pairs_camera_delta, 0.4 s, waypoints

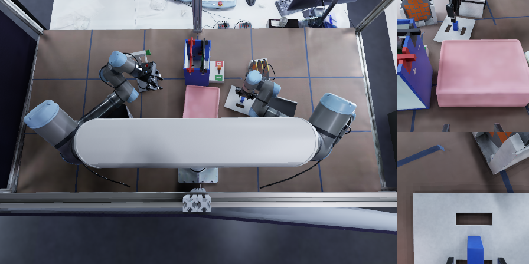R 301 -233 1603, 0 21 98, 94 34 -7, 53. L -216 -282 1399, 58 23 78, -9 97 -21, 52. Camera 1607, -1 -21 -98

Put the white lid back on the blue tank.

R: position x=+1 y=+0 z=+2 rotation rx=-0.3 ry=+0.4 rz=+0.1 grip=-1 | L: rotation rx=+0.0 ry=+0.0 rz=-0.1
